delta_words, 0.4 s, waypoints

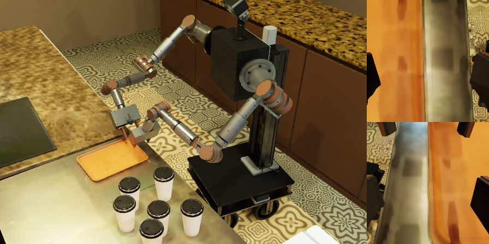R -264 1277 1756, 40 71 -58, -83 0 -56, 72. L -217 1280 1690, -27 87 42, 83 -1 56, 71. Base. Camera 1338, 0 56 83, 100 0 0

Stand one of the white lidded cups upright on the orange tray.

R left 96 up 17 away 53 cw 13 tipright 1 open 1 L up 7 tipaway 0 open 1 B500500501
